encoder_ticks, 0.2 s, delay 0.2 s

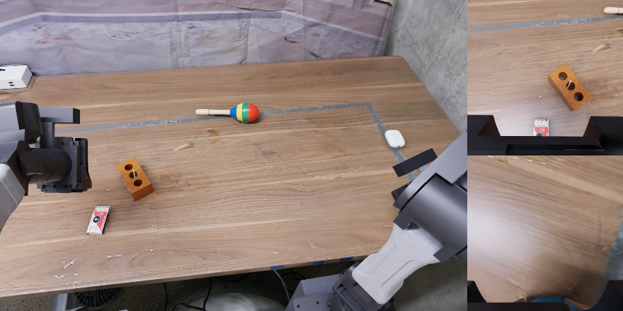R joints -62 90 51 -45 -22 -78, 146 -468 17, 37 11 -92, 30 -95 1, 49. L joints 3 67 55 -40 9 10, 286 250 141, 61 -12 -78, -17 -98 1, 32. Camera -128 2 699, 62 -11 -78, -16 -99 1
1344,3074,2625,1531,1794,1156,49,2087,2814,2675,1593,2149,2167,32

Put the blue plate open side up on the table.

1338,3075,2621,1517,1791,1152,50,2087,2814,2675,1593,2149,2167,32
